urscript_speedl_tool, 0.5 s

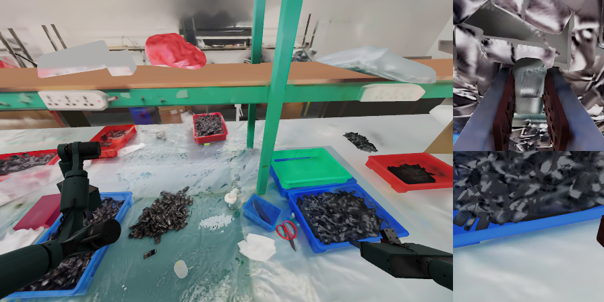R 427 508 203, 2 76 65, 100 0 -3, 86. L -554 568 329, -9 96 -25, 94 0 -33, 14. Base. Camera 645, -1 61 79, 100 1 0

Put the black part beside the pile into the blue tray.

speedl(in_tool([0.000, 0.000, 0.000, 0.00, 0.00, 0.00]), a=5) # right
rq_move(0) # right
speedl(in_tool([0.005, 0.000, 0.006, 0.03, 0.01, -0.02]), a=5) # left
rq_move(171) # left
set_base([0.000, 0.000, 0.000])
